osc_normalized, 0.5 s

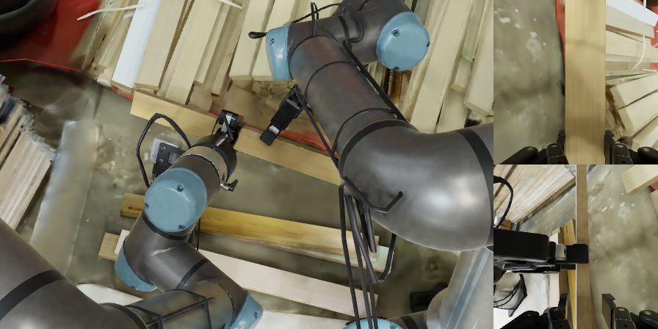R 406 -159 151, -34 67 -66, 57 -42 -71, 42. L 424 -98 137, 57 -42 -71, 57 -43 70, 43. Camera -106 28 1263, 39 -11 -92, -27 -96 0

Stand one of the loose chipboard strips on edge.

[-0.004, 0.004, -0.003, 0.000, 0.000, -0.004, 0.99, -0.002, -0.001, 0.001, 0.000, 0.000, 0.000, 0.80]
